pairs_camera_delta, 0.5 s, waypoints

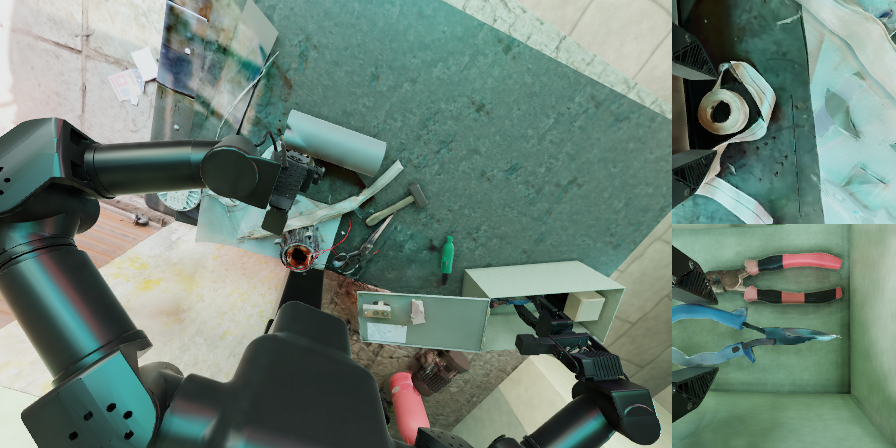R 603 239 820, 0 -37 93, -8 -93 -37, 57. L -89 -160 678, 0 -36 93, -91 -39 -15, 64. Camera 750, 0 37 -93

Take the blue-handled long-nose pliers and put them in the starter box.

R: position x=+0 y=-20 z=+52 rotation rx=-0.5 ry=-0.2 rz=+0.1 grip=-41 | L: position x=+1 y=+0 z=-1 rotation rx=+0.0 ry=+0.1 rz=+0.0 grip=+1
